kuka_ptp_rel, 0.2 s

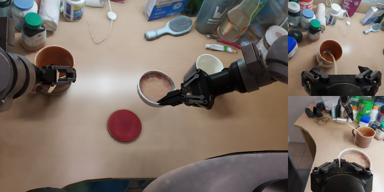R joints -18 27 -39 120 38 -25 -45, 310 -26 171, -4 76 -65, 100 4 0, 4. L joints -53 7 110 -135 -119 30 -33, 374 218 167, 48 -34 -81, -14 -94 31, 102. Camera -3 212 828, 43 -26 -86, -10 -96 25

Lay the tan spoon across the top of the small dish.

R: GRIP(0.0)
L: PTP_REL {A1 -0.04, A2 -0.11, A3 -0.08, A4 0.06, A5 -0.24, A6 0.06, A7 -0.03}
